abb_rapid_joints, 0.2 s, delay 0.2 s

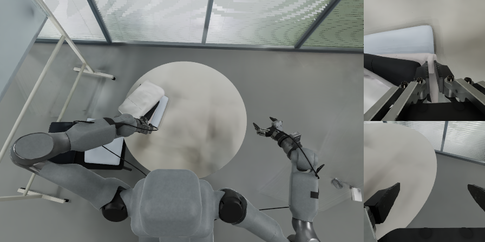R joints -129 31 102 112 60 -34 -37, 415 -463 164, 76 30 -58, 37 -93 0, 100. L joints 103 43 -55 -126 -39 26 26, 413 183 54, 34 -12 -93, -88 32 -36, 10. Camera 64 -20 1186, 31 -1 -95, 2 -100 1
T_ROB_R: MoveAbsJ [-128.5,31.4,101.7,111.7,60.2,-33.9,-37.1], vmax, fine, tool0;
T_ROB_R: g_MoveTo 100.4;
T_ROB_L: MoveAbsJ [102.5,43.4,-55.3,-126.3,-38.6,26.4,26.3], vmax, fine, tool0;
T_ROB_L: g_MoveTo 9.6;

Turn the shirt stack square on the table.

T_ROB_L: MoveAbsJ [100.6,44.2,-52.8,-125.7,-36.5,21.2,27.2], vmax, fine, tool0;
T_ROB_L: g_MoveTo 0.0;
